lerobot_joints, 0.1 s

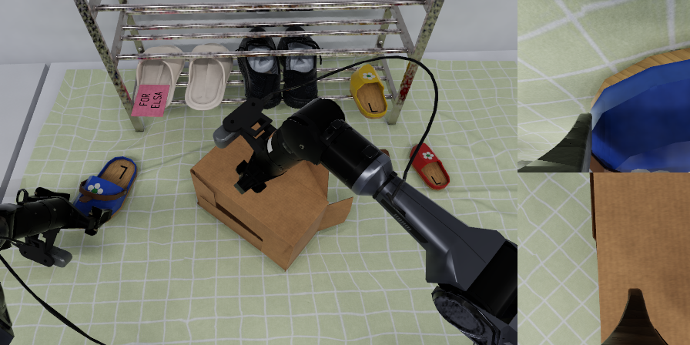R joints 41 117 -117 3 68 -5, 382 44 202, 30 31 -91, 72 -69 0, 50. L joints 28 107 -58 -59 35 -82, 402 403 43, 57 -25 -78, 38 92 -1, 99. Camera 6 50 777, 54 -2 -84, -3 -100 0
{"right_j1.pos": 40.9, "right_j2.pos": 117.3, "right_j3.pos": -117.0, "right_j4.pos": 2.6, "right_j5.pos": 67.6, "right_j6.pos": -5.2, "right_grip.pos": 50, "left_j1.pos": 27.9, "left_j2.pos": 107.4, "left_j3.pos": -58.3, "left_j4.pos": -58.8, "left_j5.pos": 34.9, "left_j6.pos": -81.8, "left_grip.pos": 99}

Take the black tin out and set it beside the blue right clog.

{"right_j1.pos": 40.9, "right_j2.pos": 117.3, "right_j3.pos": -117.0, "right_j4.pos": 2.6, "right_j5.pos": 67.6, "right_j6.pos": -5.2, "right_grip.pos": 50, "left_j1.pos": 27.3, "left_j2.pos": 108.7, "left_j3.pos": -58.1, "left_j4.pos": -59.8, "left_j5.pos": 34.9, "left_j6.pos": -80.5, "left_grip.pos": 100}
